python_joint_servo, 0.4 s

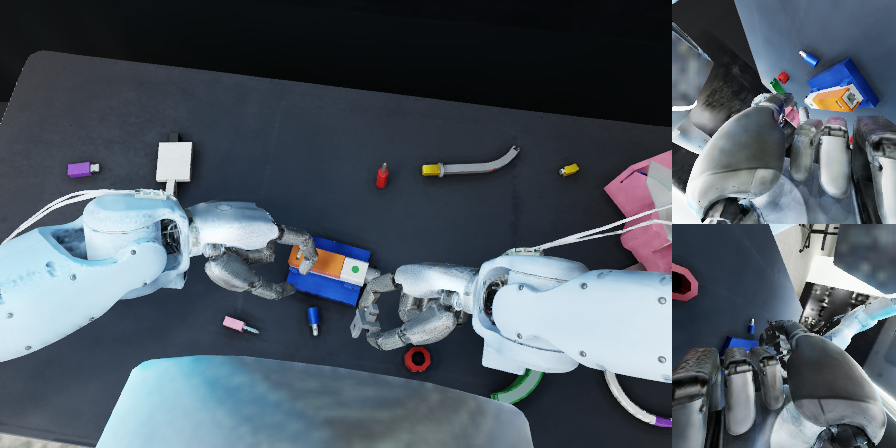R joints 121 -37 -64 113 -33 -9 5, 297 -54 103, -52 60 -61, -81 -10 58, 19, tips -51 -80 195, -47 -104 196, -27 -76 98, -7 -80 92, 11 -87 83. L joints 63 -52 6 94 -89 13 16, 361 44 93, -42 -58 -70, 88 -46 -15, 20, tips -45 82 195, -45 109 195, -22 76 100, -3 78 94, 16 85 83. Camera 201 -15 773, 33 2 -94, 5 -100 0
right.servo_j([2.109, -0.653, -1.117, 1.976, -0.572, -0.156, 0.090])
right.gripper.move(0.019)
right.move_thumb(-0.051, -0.080, 0.195)
right.move_index(-0.047, -0.104, 0.196)
right.move_middle(-0.027, -0.076, 0.098)
right.move_ring(-0.007, -0.080, 0.092)
right.move_little(0.011, -0.087, 0.083)
left.servo_j([1.102, -0.906, 0.111, 1.647, -1.546, 0.220, 0.273])
left.gripper.move(0.020)
left.move_thumb(-0.045, 0.082, 0.195)
left.move_index(-0.045, 0.109, 0.195)
left.move_middle(-0.022, 0.076, 0.100)
left.move_ring(-0.003, 0.078, 0.094)
left.move_little(0.016, 0.085, 0.083)

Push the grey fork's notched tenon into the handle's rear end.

right.servo_j([2.021, -0.808, -1.043, 2.021, -0.036, -0.104, -0.054])
right.gripper.move(0.000)
left.gripper.move(0.022)
